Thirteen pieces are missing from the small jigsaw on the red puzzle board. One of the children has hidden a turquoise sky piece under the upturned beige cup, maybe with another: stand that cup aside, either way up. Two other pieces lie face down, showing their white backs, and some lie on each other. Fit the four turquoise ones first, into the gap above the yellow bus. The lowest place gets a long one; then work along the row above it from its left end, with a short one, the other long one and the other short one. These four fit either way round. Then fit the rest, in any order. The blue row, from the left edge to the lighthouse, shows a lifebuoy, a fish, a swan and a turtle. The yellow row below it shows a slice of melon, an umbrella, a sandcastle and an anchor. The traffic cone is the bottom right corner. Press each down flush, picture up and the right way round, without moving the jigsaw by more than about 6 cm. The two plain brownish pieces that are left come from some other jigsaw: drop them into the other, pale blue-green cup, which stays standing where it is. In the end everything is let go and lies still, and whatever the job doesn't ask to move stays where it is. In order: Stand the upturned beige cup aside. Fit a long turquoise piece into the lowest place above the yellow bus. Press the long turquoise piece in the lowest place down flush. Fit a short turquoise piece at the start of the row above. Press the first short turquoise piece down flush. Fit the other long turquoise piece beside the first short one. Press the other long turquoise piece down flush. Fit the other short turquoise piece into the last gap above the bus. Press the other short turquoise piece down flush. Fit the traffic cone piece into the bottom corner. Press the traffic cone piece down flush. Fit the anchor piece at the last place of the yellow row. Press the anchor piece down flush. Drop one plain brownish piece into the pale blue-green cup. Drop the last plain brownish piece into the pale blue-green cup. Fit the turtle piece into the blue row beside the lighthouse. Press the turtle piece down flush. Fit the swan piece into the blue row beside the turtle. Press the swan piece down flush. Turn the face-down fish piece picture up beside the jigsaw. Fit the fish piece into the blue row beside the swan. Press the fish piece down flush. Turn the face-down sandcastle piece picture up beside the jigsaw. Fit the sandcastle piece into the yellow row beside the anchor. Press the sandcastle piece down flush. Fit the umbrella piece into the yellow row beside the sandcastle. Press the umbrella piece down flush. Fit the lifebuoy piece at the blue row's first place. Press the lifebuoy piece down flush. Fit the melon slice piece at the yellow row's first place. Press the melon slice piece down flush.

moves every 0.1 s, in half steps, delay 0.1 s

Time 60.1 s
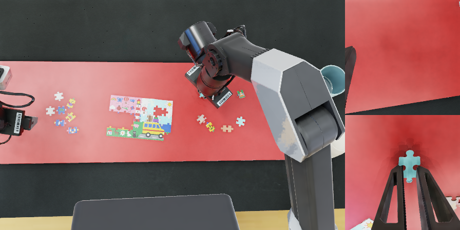C578 R536708304501600499570499429014 L429694286505596527599499484095

R451486471502456500500
R423492457502432500500
R406498443500420500500
R407502439500418500500
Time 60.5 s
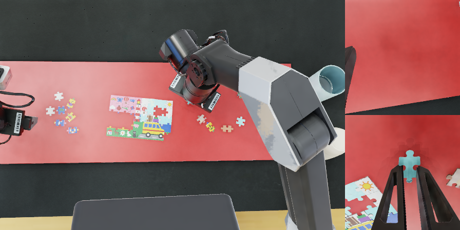C578 R525705298500600500590500457014 L429694286505596527599499484095

R433508457498442500500
R458510475498468498500
R477514495500488498500
R481516502
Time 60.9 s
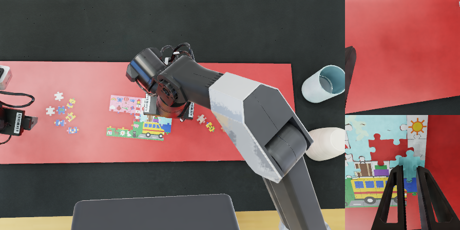C578 R513705291500600500600500491014 L429694286505596527599499484095

R481518504
R483518504
R489514502
R494510501
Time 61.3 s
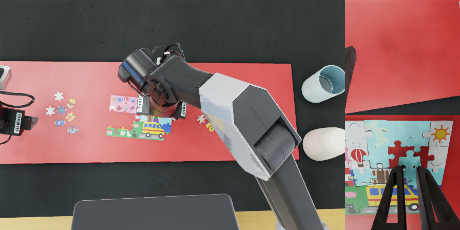C578 R509707292500600500600500492014 L429694286505596527599499484095

R498506502
R500506502
R502506500
R502506498
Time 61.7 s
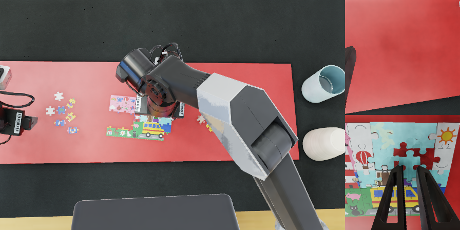C578 R509708292500600500600500492014 L429694286505596527599499484095

R502506498
R502506500
hold
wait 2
R496502501
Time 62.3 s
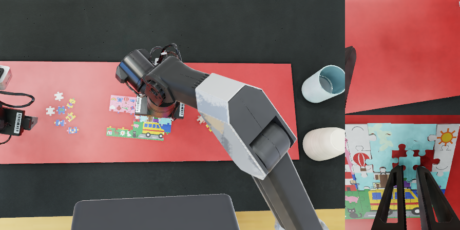C578 R509709292500600500600499492014 L429694286505596527599499484095

R489504504
R491504502
R496502501
hold
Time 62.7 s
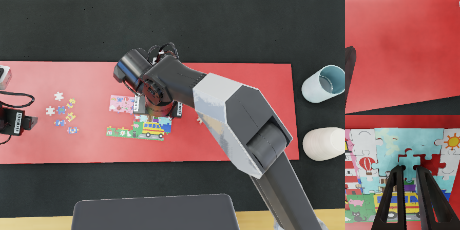C578 R508709292500600500600500492014 L429694286505596527599499484095

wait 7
R500494498
R500486500
R509488498
R519492496
